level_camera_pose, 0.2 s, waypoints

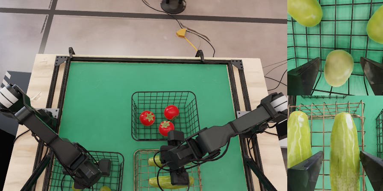R 108 859 115, -40 91 -9, -2 9 100, 57. L -190 978 89, 15 98 -15, -99 15 3, 60. Camera 1019, 2 91 41, 100 -2 0
R527715279460591491498509600057 L452744272515598485401515503060

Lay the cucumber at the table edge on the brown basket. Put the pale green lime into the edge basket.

R534705281459591491498509600080 L451731274515598485401515502080
